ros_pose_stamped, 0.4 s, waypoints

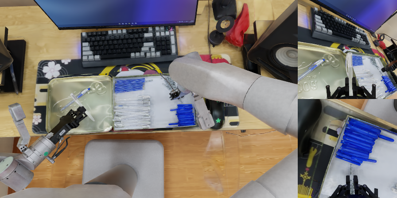R 351 -281 31, -1 0 -100, -39 92 0, 8. L 293 66 93, 75 -56 -35, -24 -73 65, 6. Camera 164 -166 768, 23 0 -97, -2 -100 -1
right_pose: {position: {x: 0.3512, y: -0.2808, z: 0.0305}, orientation: {x: 0.199, y: -0.980, z: 0.001, w: 0.003}}
right_gripper: {position: 0.0076}
left_pose: {position: {x: 0.2932, y: 0.0660, z: 0.0933}, orientation: {x: 0.820, y: 0.051, z: 0.437, w: 0.366}}
left_gripper: {position: 0.0063}

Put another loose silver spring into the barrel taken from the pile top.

right_pose: {position: {x: 0.3524, y: -0.2798, z: 0.0071}, orientation: {x: 0.200, y: -0.980, z: 0.001, w: 0.002}}
left_pose: {position: {x: 0.2930, y: 0.0658, z: 0.0931}, orientation: {x: 0.820, y: 0.051, z: 0.437, w: 0.366}}
left_gripper: {position: 0.0000}
